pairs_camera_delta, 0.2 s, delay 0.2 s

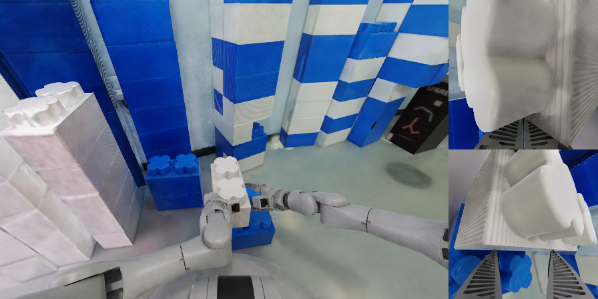R 115 219 864, -49 14 86, -10 -99 11, 99. L -55 226 838, -10 5 99, 9 99 -4, 0. Base. Camera 1052, 0 -78 -62

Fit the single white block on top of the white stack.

R: position x=+0 y=-53 z=-23 rotation rx=-0.2 ry=+1.9 rz=+1.3 grip=+1 | L: position x=-1 y=-57 z=-18 rotation rx=+0.1 ry=+1.5 rz=+0.7 | base forward=+0 left=+0 turn_left=+0.0
